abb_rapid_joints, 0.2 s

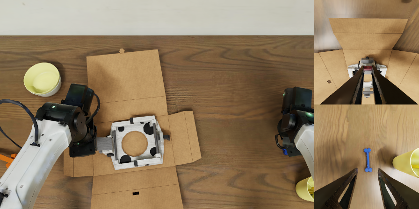R joints -13 102 69 -47 33 68, 320 -420 92, 1 -56 -83, -100 -8 4, 45. L joints -10 101 74 -62 0 -107, 315 203 88, 1 1 -100, 99 14 1, 17. Camera 151 3 818, 37 0 -93, 1 -100 0
T_ROB_R: MoveAbsJ [-12.8,101.9,69.1,-47.1,32.6,67.5], vmax, fine, tool0;
T_ROB_R: g_MoveTo 45.4;
T_ROB_L: MoveAbsJ [-9.7,100.6,74.0,-62.1,0.1,-106.6], vmax, fine, tool0;
T_ROB_L: g_MoveTo 17.5;

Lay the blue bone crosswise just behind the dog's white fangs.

T_ROB_R: MoveAbsJ [-13.0,103.7,65.9,-44.1,31.6,71.5], vmax, fine, tool0;
T_ROB_R: g_MoveTo 46.2;
T_ROB_L: g_MoveTo 0.0;
